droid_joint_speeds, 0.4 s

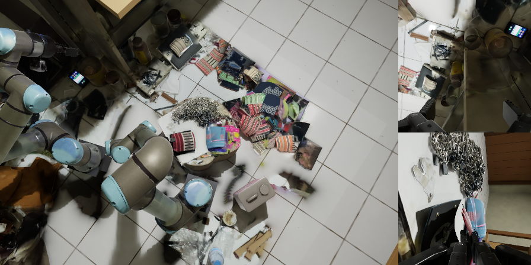R joints 150 -69 127 -92 -144 -117, 211 -104 67, 46 -83 -32, 15 -28 95, 8. L joints 71 -126 111 -104 -83 -15, 381 355 432, 49 -2 -87, 2 100 -2, 88. Camera -5 -314 1349, 22 7 -97, 30 -95 0

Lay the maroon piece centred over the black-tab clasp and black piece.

[0.00, 0.00, 0.00, 0.01, 0.00, 0.01, 1.00, 0.00, 0.00, 0.00, 0.00, 0.00, 0.00, 0.00]
